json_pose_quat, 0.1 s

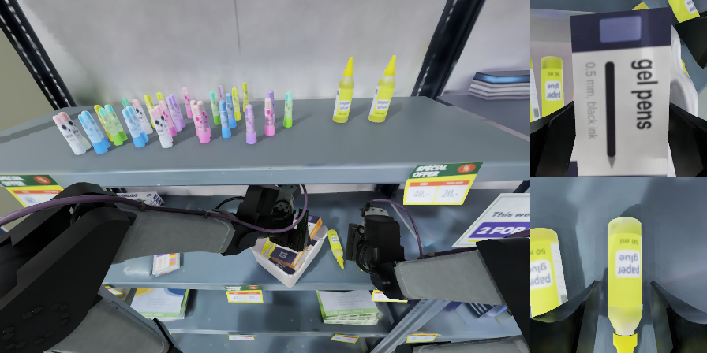R 311 -234 23, 83 -15 -53, -17 -99 1, 44. L 294 -41 95, 55 -65 -53, -60 -74 29, 74. Camera -84 10 557, 82 7 -57, 6 -100 -3
{"right": {"position": [0.311, -0.234, 0.023], "rotation": [0.043, 0.872, -0.073, 0.482], "gripper": 0.044}, "left": {"position": [0.294, -0.041, 0.095], "rotation": [0.279, 0.843, -0.226, 0.400], "gripper": 0.074}}

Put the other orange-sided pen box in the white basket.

{"right": {"rotation": [0.044, 0.872, -0.072, 0.483]}, "left": {"position": [0.288, -0.038, 0.071], "rotation": [0.273, 0.851, -0.230, 0.384], "gripper": 0.070}}
